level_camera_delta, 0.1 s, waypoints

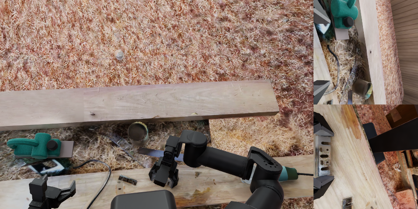R 0 1191 182, -18 86 -47, -94 0 34, 82. L -387 1066 184, 16 57 81, 98 -1 -19, 107. Camera 1264, -2 91 42, 100 2 0

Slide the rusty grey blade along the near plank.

R501496500501502499459
